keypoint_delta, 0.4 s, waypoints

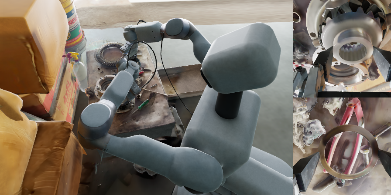R -95 973 1008, 0 100 0, -76 0 65, 84. L -151 889 695, -23 94 25, -75 0 -67, 57. Camera 1016, 0 79 61, 100 0 0

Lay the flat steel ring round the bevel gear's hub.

R501485500497500506507499499 L500500500532501529470500473
